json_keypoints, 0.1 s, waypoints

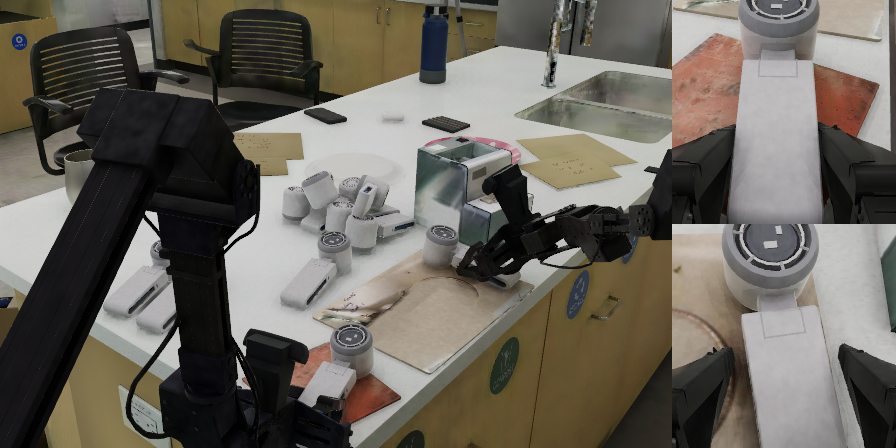R 719 -234 26, 71 42 -56, 57 -81 13, 62. L 407 45 21, 81 -53 -26, -55 -84 0, 44. Camera -285 107 577, 90 -10 -42, -11 -99 0
{"right": {"points": [633.3, -284.0, 94.0, 695.5, -201.1, 20.9, 742.4, -267.1, 31.7]}, "left": {"points": [310.4, 108.3, 52.0, 390.0, 18.2, 20.8, 424.8, 71.6, 20.6]}}

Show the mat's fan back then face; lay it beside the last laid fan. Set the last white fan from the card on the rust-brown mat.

{"right": {"points": [632.0, -283.9, 89.4, 693.4, -200.8, 15.7, 741.1, -267.1, 26.8]}, "left": {"points": [310.3, 107.5, 52.4, 401.7, 35.7, 21.2, 412.7, 52.4, 21.2]}}
